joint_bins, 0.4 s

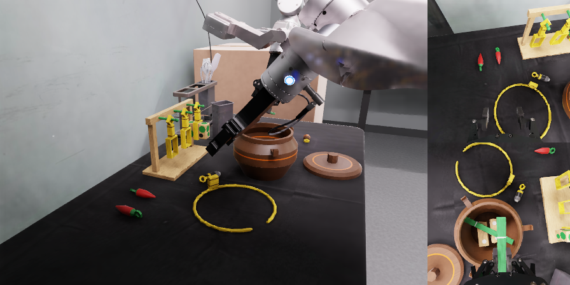R joints 100 28 -109 -81 54 38 42, 491 -32 162, 12 39 -91, 99 -7 10, 13. L joints -37 61 42 -120 -106 43 58, 480 249 172, 66 -7 -75, -10 -100 0, 49. Camera 275 695 364, 42 -83 -37, -90 -44 -2

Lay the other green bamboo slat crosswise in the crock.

121 125 143 123 147 150 103 0 128 128 128 128 128 128 128 178
